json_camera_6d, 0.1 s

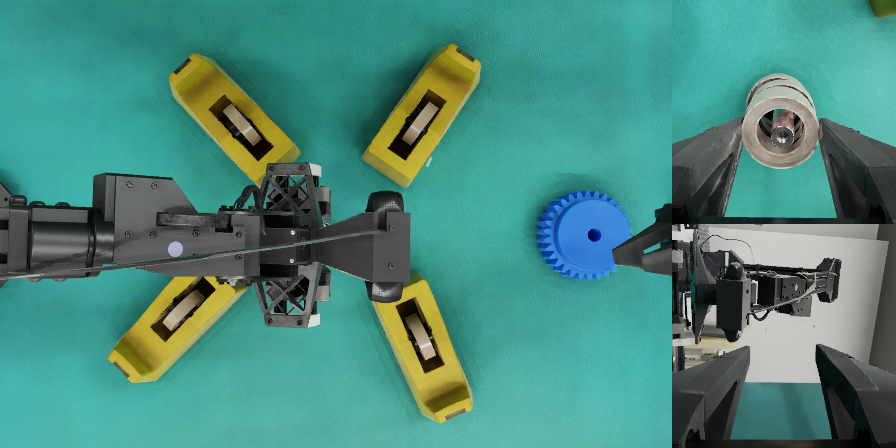R 240 27 487, -96 24 -12, 14 5 -99, 37. L -22 20 669, 26 2 97, -1 100 -2, 39. Camera 722, 0 -2 -100
{"right": {"position": [0.240, 0.027, 0.487], "rotation": [0.229, 0.970, 0.081, 0.138, 0.050, -0.989], "gripper": 0.037}, "left": {"position": [-0.022, 0.020, 0.669], "rotation": [0.967, 0.006, -0.256, -0.012, 1.000, -0.022], "gripper": 0.039}}

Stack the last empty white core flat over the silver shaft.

{"right": {"position": [0.238, 0.024, 0.491], "rotation": [0.226, 0.972, 0.063, 0.120, 0.037, -0.992], "gripper": 0.037}, "left": {"position": [-0.021, 0.020, 0.670], "rotation": [0.966, 0.006, -0.257, -0.012, 1.000, -0.022], "gripper": 0.032}}
